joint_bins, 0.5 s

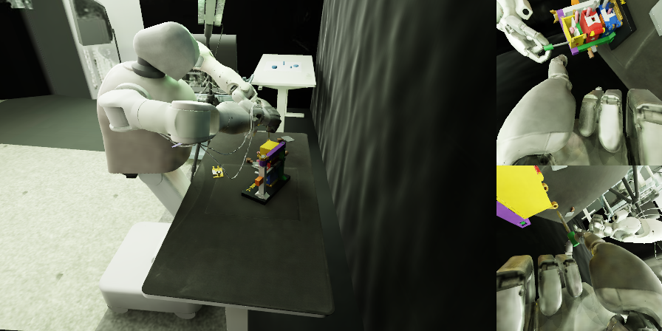R joints 110 -29 -23 100 -60 -16 -25, 473 96 282, 3 64 -77, -99 -6 -9, 12, tips -47 -85 191, -45 -103 191, -28 -79 96, -7 -84 89, 10 -90 78. L joints 102 -77 -30 103 -25 -6 -3, 462 251 216, 15 -87 -47, 76 41 -51, 93, tips -56 43 197, -58 151 197, -25 77 97, -6 79 93, 13 85 83. Camera 473 -1095 816, -6 84 -53, 100 7 0

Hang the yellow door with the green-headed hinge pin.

128 128 128 128 128 128 128 0 128 128 128 128 128 128 128 128 128 128 128 128 128 128 128 114 149 131 131 49 131 148 244 128 128 128 128 128 128 128 128 128 128 128 128 128 128 128
